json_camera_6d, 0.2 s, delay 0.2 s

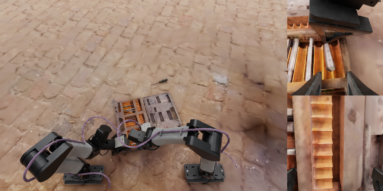R 30 262 910, 3 24 97, 96 -26 3, 90. L -87 284 884, 82 22 52, 14 81 -56, 31. Camera 933, 0 -56 -83
{"right": {"position": [0.030, 0.262, 0.910], "rotation": [-0.261, -0.935, 0.240, 0.965, -0.261, 0.031], "gripper": 0.090}, "left": {"position": [-0.087, 0.284, 0.884], "rotation": [0.549, -0.537, -0.641, 0.139, 0.814, -0.564], "gripper": 0.031}}

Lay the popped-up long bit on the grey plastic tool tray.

{"right": {"position": [0.033, 0.270, 0.916], "rotation": [-0.269, -0.927, 0.261, 0.961, -0.275, 0.014], "gripper": 0.090}, "left": {"position": [-0.071, 0.276, 0.890], "rotation": [0.535, -0.549, -0.642, 0.168, 0.814, -0.556], "gripper": 0.030}}
